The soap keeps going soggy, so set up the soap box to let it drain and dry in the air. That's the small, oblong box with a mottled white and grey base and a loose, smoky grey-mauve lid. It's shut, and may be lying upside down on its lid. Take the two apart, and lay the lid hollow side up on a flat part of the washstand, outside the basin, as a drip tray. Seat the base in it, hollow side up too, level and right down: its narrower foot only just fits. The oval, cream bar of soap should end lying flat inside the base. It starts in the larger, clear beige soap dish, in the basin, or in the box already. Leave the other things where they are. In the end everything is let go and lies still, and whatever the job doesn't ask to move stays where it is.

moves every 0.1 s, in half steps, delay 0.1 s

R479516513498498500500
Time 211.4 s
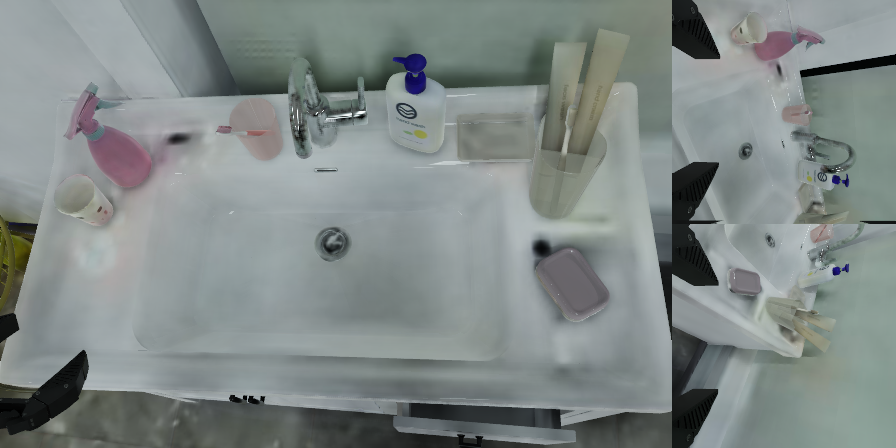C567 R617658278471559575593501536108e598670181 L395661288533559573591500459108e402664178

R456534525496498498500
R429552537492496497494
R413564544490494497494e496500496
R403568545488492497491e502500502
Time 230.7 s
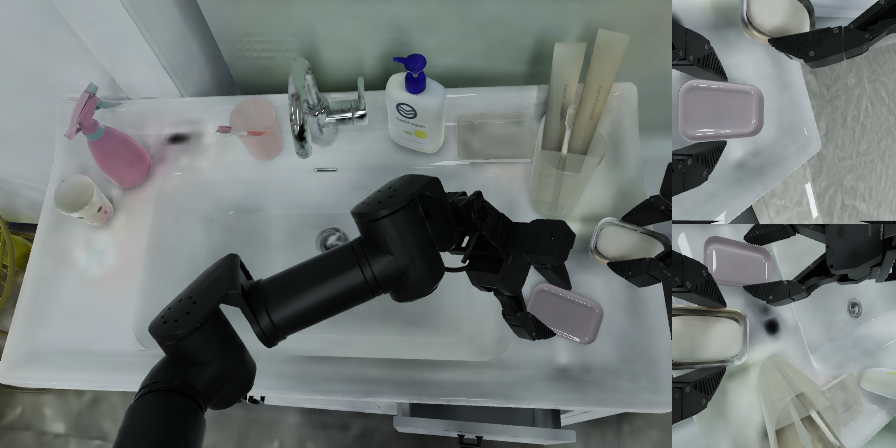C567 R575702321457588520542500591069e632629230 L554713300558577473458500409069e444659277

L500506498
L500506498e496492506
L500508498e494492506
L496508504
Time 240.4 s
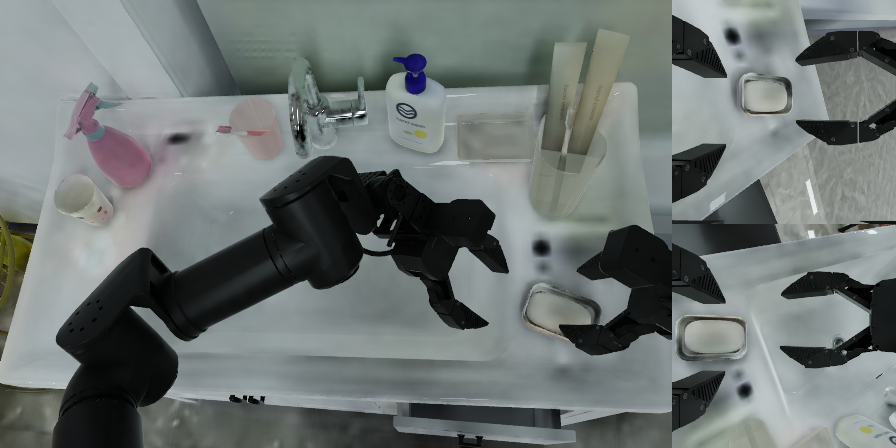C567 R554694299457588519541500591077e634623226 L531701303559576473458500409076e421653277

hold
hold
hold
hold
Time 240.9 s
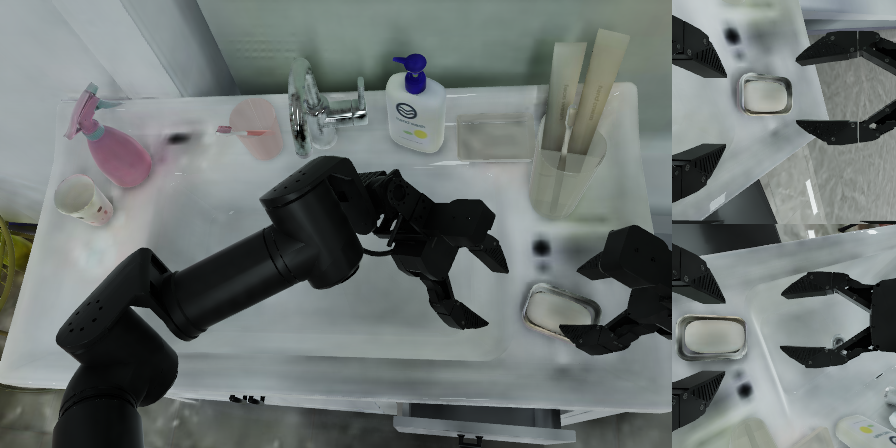C567 R554694299457588519541500591077e634623226 L531701303559576473458500409076e421653277

done
